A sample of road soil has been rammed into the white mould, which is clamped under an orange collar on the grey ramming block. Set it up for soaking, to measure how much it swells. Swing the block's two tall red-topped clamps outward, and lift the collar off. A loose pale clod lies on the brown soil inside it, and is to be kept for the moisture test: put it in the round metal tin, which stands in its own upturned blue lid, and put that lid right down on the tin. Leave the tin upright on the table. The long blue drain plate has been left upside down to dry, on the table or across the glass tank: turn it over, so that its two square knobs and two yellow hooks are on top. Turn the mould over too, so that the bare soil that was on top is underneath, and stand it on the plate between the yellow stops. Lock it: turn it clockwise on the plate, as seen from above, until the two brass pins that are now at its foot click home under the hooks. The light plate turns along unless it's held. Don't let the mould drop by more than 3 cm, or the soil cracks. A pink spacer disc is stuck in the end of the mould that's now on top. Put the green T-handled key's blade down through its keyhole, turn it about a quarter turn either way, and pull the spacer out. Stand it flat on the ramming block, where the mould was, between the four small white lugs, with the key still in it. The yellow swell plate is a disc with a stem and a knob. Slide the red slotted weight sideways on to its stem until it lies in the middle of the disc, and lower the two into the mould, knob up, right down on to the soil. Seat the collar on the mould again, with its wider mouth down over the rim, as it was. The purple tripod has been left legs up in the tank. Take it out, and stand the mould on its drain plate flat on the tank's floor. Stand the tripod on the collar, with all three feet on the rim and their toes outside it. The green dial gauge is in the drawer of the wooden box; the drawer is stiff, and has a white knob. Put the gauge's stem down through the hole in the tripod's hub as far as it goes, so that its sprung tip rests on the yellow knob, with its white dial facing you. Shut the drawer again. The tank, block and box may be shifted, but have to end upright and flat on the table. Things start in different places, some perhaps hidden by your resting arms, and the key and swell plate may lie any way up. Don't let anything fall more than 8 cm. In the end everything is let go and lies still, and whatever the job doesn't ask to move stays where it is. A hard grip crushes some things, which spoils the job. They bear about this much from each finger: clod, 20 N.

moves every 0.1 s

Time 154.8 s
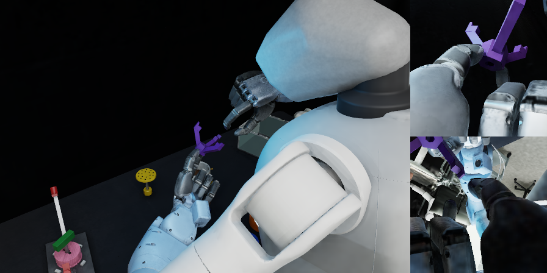C533 R516619437438571468565570529026e634595480 L497637439534420549537559572025e474626319

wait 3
L492484493501501506490
L483468485502502512490
L479463482502503514490
L480463483502503514490
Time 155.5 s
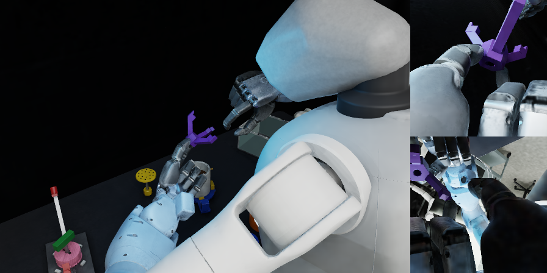C533 R516619437438571468565570529026e634595480 L491624433548425545530563572025e471616314

L480462483502503515490
L479462482502503515490
L479463482502503515490
L480463483502503515490
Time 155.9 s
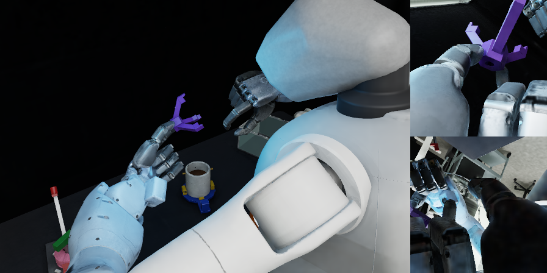C533 R516619437438571468565570529026e634595480 L482608426566437541519566572025e469603307

L480462483503503514490
L480462483503503514490
L489479490501501509490
L497495497
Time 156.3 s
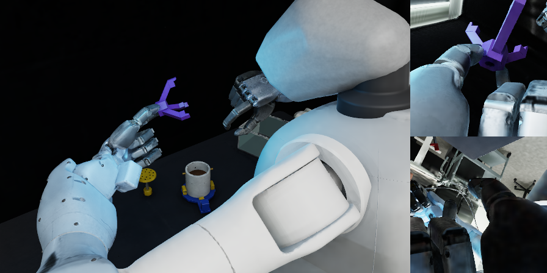C533 R516619437438571468565570529026e634595480 L476597420576447537511567574025e469595304

hold
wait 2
L505487504501501504490
L509475508501502509490
L511470510502503511490
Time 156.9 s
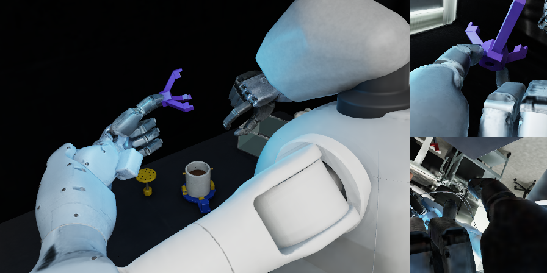C533 R516619437438571468565570529026e634595480 L479590423581453535507567574025e469595304

L511470510502503511490
L507482506501501507490
L502495501
hold
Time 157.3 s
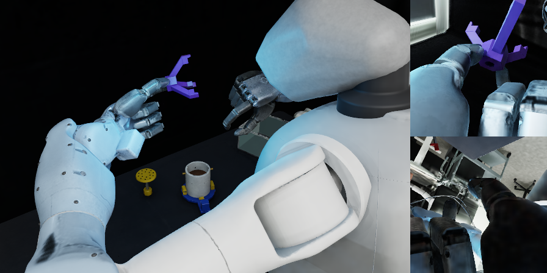C533 R516619437438571468565570529026e634595480 L481584425585460533502566575025e468595306

hold
hold
L500501501e499501501
L502506502500501501490e499503503
L503512505499501503490e498504504
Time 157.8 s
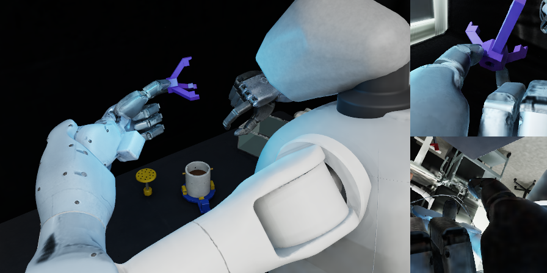C533 R516619437438571468565570529026e634595480 L482586425586461533502567574025e467596307

L505519507497501505490e498506506
L506524509497501507490e497508507
L508530511496501508490e497509510
L510534513496501510490e496510511
